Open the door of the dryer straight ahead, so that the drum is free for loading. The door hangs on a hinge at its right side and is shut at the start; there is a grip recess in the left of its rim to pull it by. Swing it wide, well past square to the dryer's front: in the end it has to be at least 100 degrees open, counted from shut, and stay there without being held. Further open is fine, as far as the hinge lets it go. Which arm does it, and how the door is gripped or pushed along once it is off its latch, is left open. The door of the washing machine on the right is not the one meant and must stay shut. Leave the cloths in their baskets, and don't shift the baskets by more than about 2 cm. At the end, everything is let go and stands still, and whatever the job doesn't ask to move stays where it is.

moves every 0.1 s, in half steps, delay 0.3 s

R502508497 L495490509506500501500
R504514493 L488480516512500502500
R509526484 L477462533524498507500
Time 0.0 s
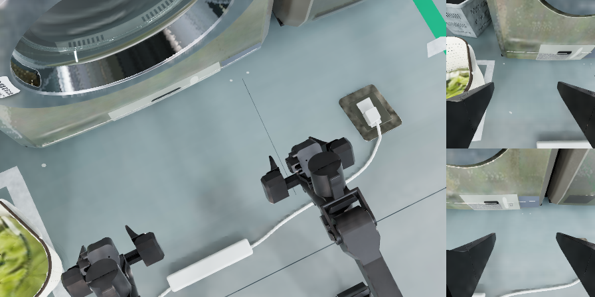C577 R533813328465562570590502543086 L441812282466562571590499544087

R512536479 L472448546532498509500
R515548474499500497500 L463432557542498510500
R515556469 L458422566549498511500
R516560468 L454418570550498512500
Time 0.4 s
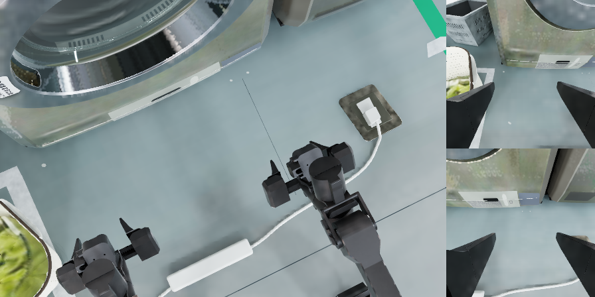C577 R534817326465562570590502543086 L438807287464553577590497544086

R518558469 L454416570550498512500
R518558469498500499500 L456416570550498512500
R518558469 L456418570552498513500
R516558468499500497500 L456416570552498513500
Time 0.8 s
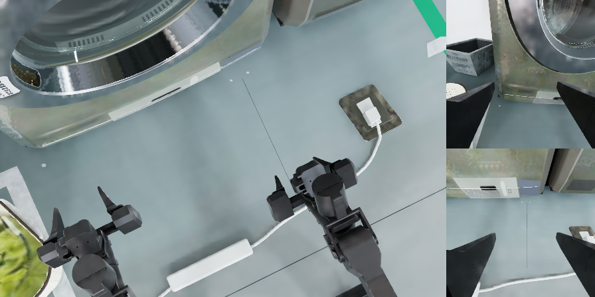C577 R537828320466563569590501543086 L430792300460522589590490543086

R516560468 L456416567550498512500
R516554472 L457422561546496512500
R515550474498500499500 L461432556542496510500
R512538479 L470442545536498509500
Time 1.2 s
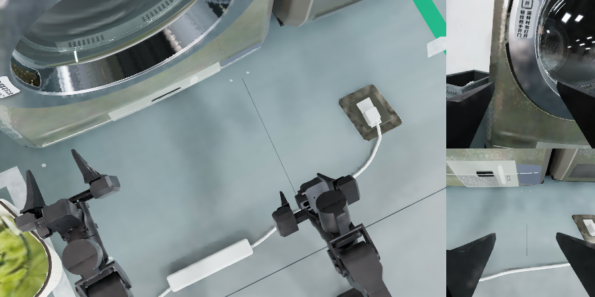C577 R540839314466564569590501543086 L422778313458490590590484540086

R510532483 L475454536530500508500
R507520488 L483470522518500505500
R504512493 L489480515512498502500
R502504497 L493492508
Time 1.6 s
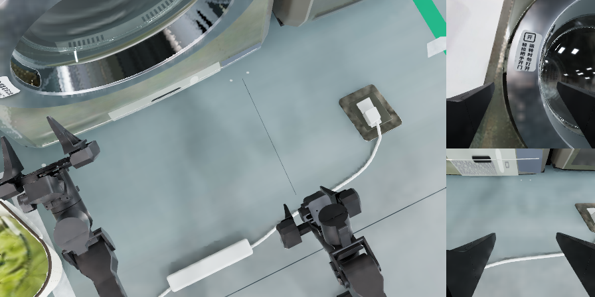C577 R544850308467565568590500543086 L413763326459459581591479536086

L496496503
hold
hold
hold
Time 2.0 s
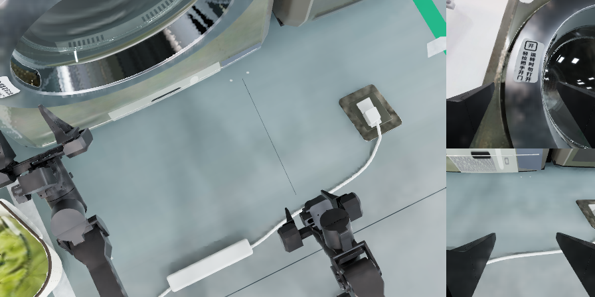C577 R544852307467565568590500543086 L411760329459452577591478535086

hold
L498498512
L493494524497500501500
L489494533
L485494540
L483498539
L483498534
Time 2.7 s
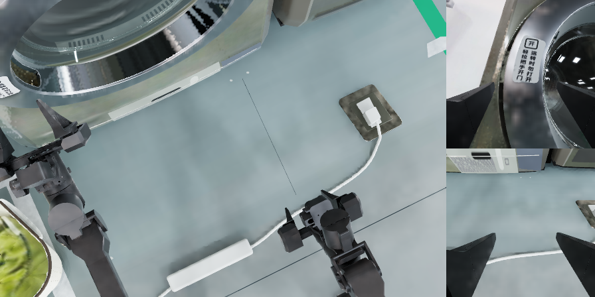C577 R544852307467565568590500543086 L410759332459452578591478535086

L487500527
L490498517
L494500510
L497500505
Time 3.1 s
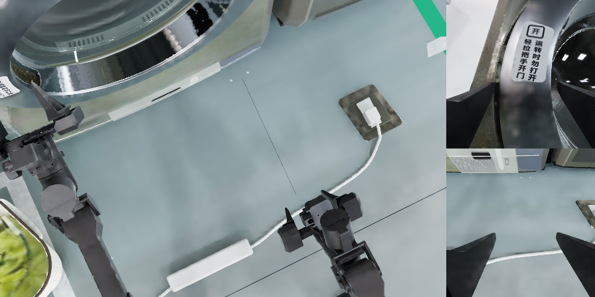C577 R544852307467565568590500543086 L406759340459453578591478535086

L500498500500500500494
L501500498500500500494
L501500498500500500488
L501500498500500500488
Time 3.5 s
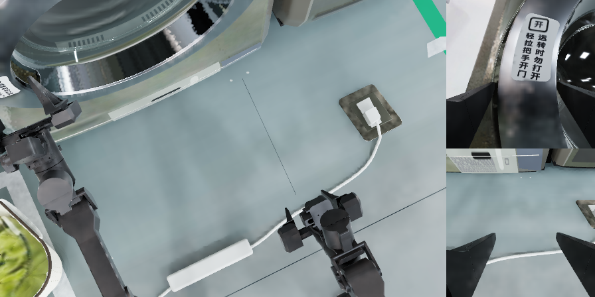C577 R544852307467565568590500543086 L405760342459453578591478535084

L504498493500498500488
L504500489500498500489
L512498479502496501490
L518498471502492501494
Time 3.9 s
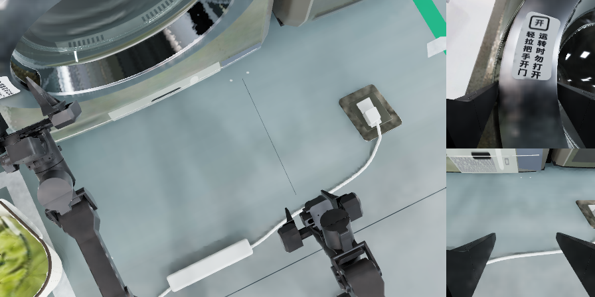C577 R544852307467565568590500543086 L405760342459453578591478535073

L526500453500488500494
L534500439500488500494
L547500428502488501504
L550500423503486502500
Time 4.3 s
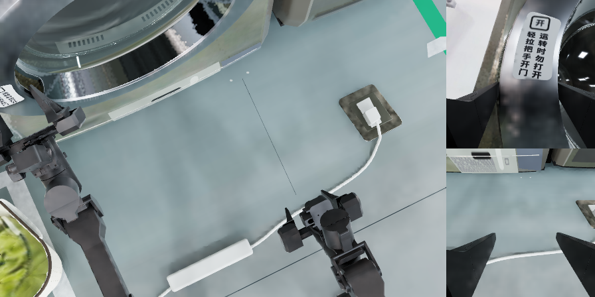C577 R544852307467565568590500543086 L408760337455453576589478539072

L558500422503488504500
L559500423502488501500
L559498428502488501500
L560498435502488501500
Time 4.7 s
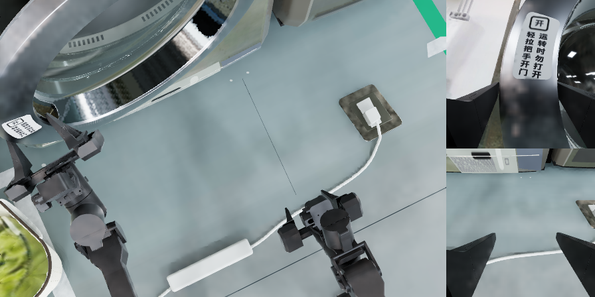C577 R544852307467565568590500543086 L415760325449453572585479548072

L550498448503492502500
L543496460503496502500
L527498476
L518496485502500501500
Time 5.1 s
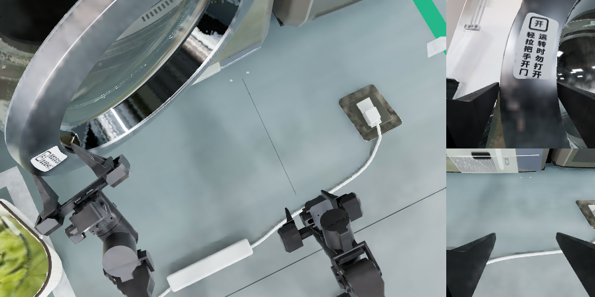C577 R544852307467565568590500543086 L428760309442452565580481557073

L512494491502500501514
L507494495502500501514
L505494496503502502510
hold
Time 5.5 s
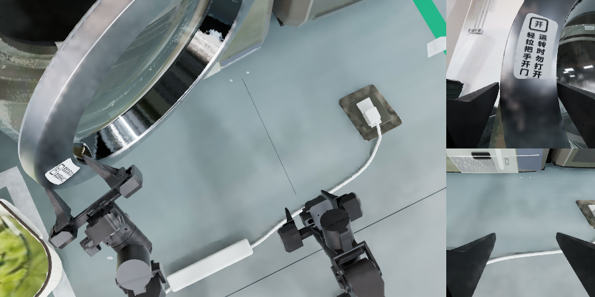C577 R544852307467565568590500543086 L432760305441451564579481559075

hold
hold
hold
L513510485501506503500
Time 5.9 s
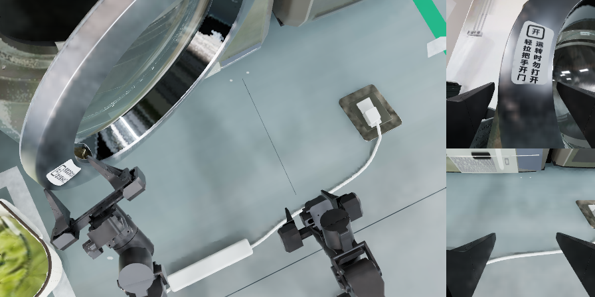C577 R544852307467565568590500543086 L434759304442449564580481557085

L527518469502512505500
L519540458503518506494
L505554450503522506494
L483570453503522504488
L468576459503518502488
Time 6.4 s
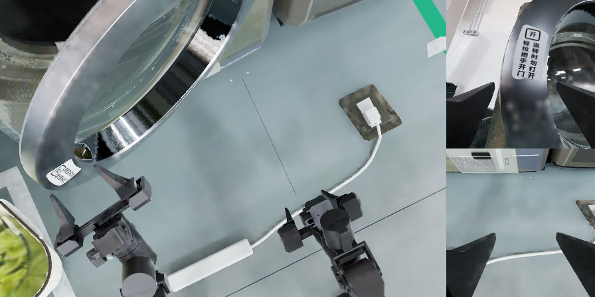C577 R544852307467565568590500543086 L437761300447448566583482553084

L450580490502518501488
L441574515500520500488
L442562550501530498488
L444552572502536497488
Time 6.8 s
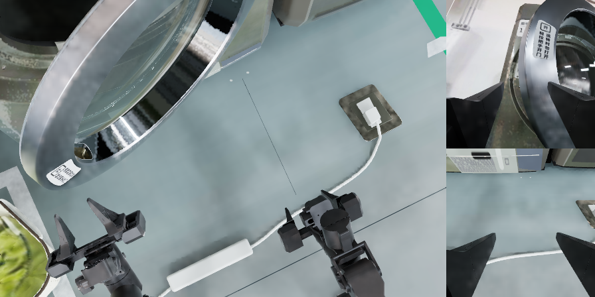C577 R544852307467565568590500543086 L432775292457445572590482540062

L458528587503540495488
L471512592501542494488
L501490583501538494488
L524474571502532497488
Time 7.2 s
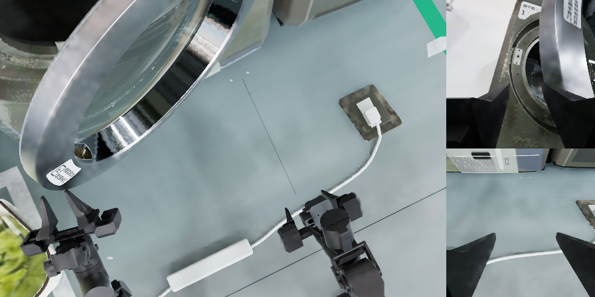C577 R544852307467565568590500543086 L422786300469445578595480524043

L531470547501520498491
L527476529500512500490
L519488506500504500491
L517494491
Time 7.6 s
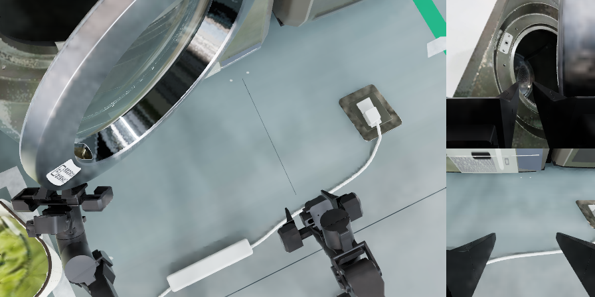C577 R544852307467565568590500543086 L421785318489445583597475497017

L523500476500502500495
L531500469
L545502457500504500500
L559500444
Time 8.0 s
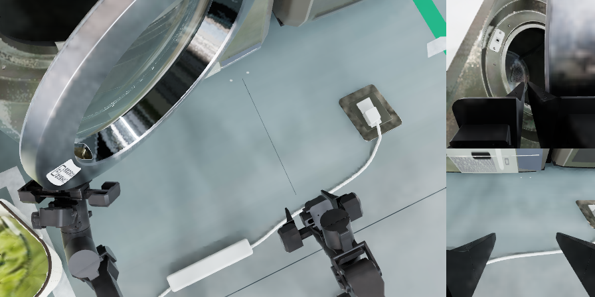C577 R544852307467565568590500543086 L425783319491445583596475493002

L578500431498506503500
L592500423495506504500
L609498421493510508500
L621498424492512509500
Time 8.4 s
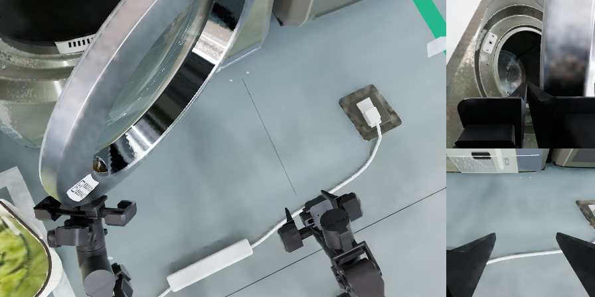C577 R544852307467565568590500543086 L433784311493446584596474492000

L631494431493518512500
L635490436493522512500
L642488444492528514500
L645486451493532517500
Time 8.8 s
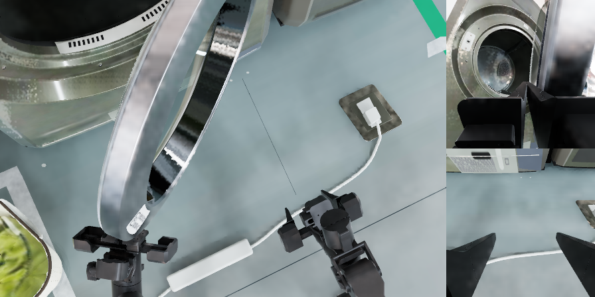C577 R544852307467565568590500543086 L458783294503450587596479485000

L646480461494536519500
L648476469494538519500
L651474480495538520500
L650472486496536519500
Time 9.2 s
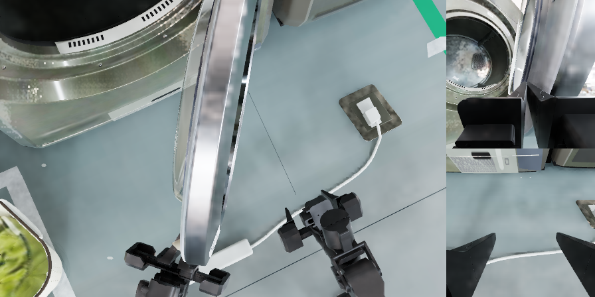C577 R544852307467565568590500543086 L487781284526457586593487466000

L651478497494534515500
L650482506491532511500
L648484519491524508500
L648484523493518508500
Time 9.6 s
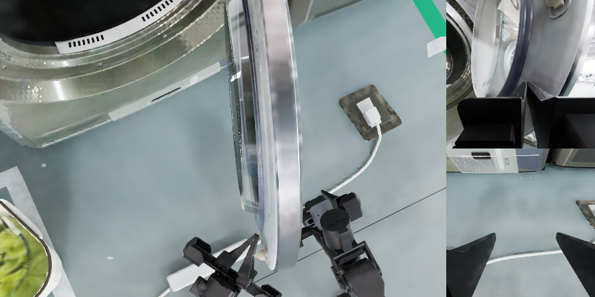C577 R544852307467565568590500543086 L514776281550464579584497446000

L644486537494510506500
L642488545494506506500
L637486554494502506500
L630486562494500506500
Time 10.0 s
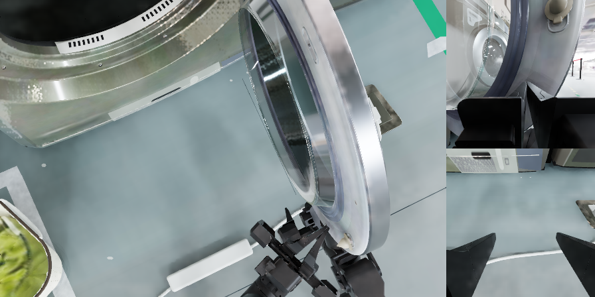C577 R544852307467565568590500543086 L548774285566474570572498431000

L620490568495498504500
L611492572495498504500
L590492564
L573496555
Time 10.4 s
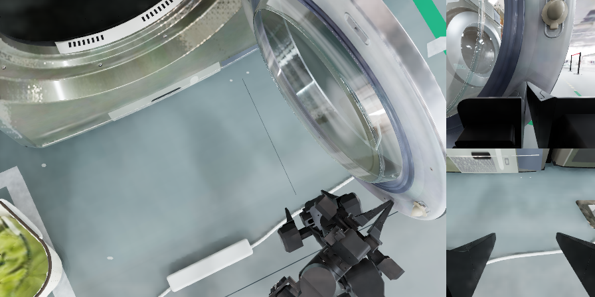C577 R544852307467565568590500543086 L572773295568480570571499430000

L549498544
L536500534
L518500517
L506498506
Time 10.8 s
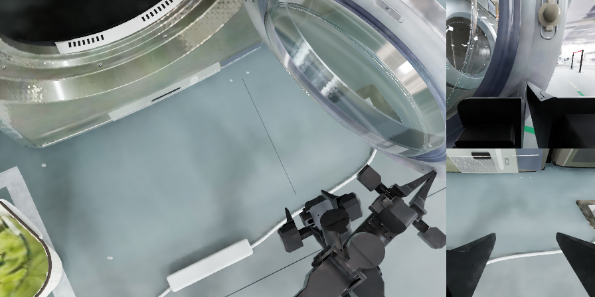C577 R544852307467565568590500543086 L593772309568483571572499430000

hold
hold
hold
hold
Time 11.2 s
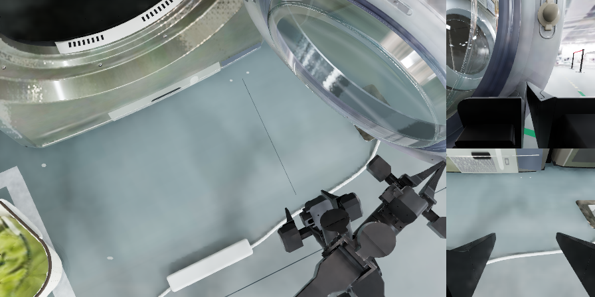C577 R544852307467565568590500543086 L596772313568483571572499430000

L490504490
L479506477
L462510462500498500540
L454512451500500500540
L447516447500500500540
L447516447500500500540
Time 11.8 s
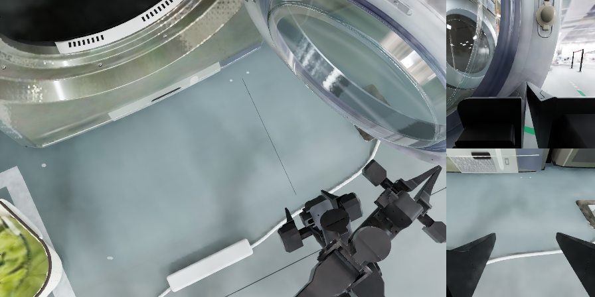C577 R544852307467565568590500543086 L593774310568483571572499430005

L459512459500500500537
L471508470500500500525
L485504487
L496500495
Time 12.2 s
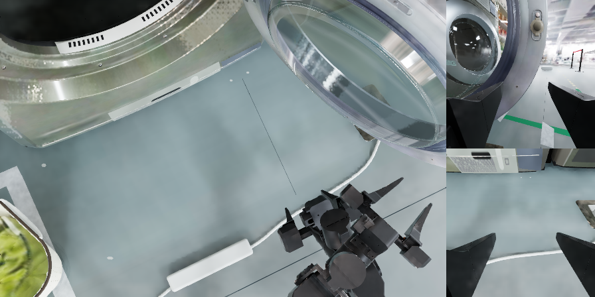C577 R544852307467565568590500543086 L583776299568483571572499431072

hold
hold
hold
hold
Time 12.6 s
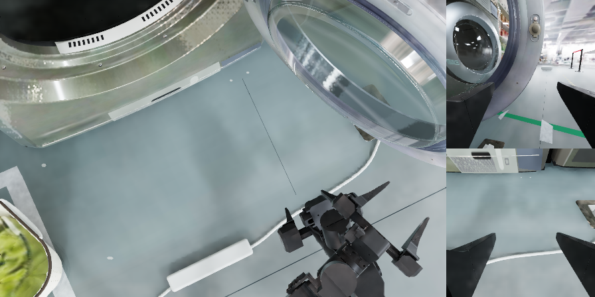C577 R544852307467565568590500543086 L580776296568483571572499431086

hold
hold
hold
hold
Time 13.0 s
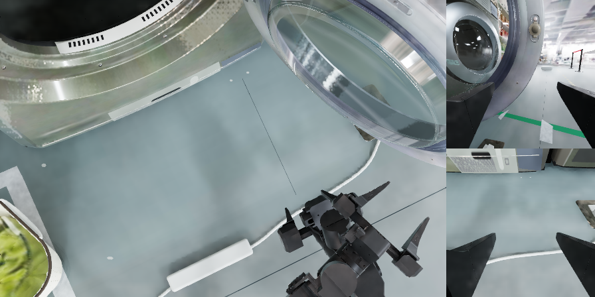C577 R544852307467565568590500543086 L580776296568483571572499431086

hold
hold
hold
hold
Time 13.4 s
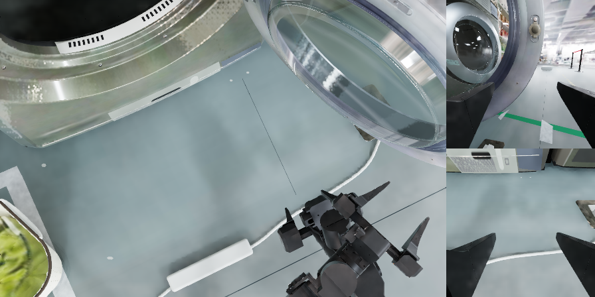C577 R544852307467565568590500543086 L580776296568483571572499431086

hold
hold
hold
hold
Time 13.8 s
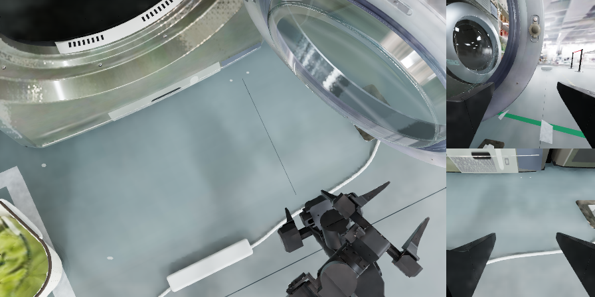C577 R544852307467565568590500543086 L580776296568483571572499431086

done
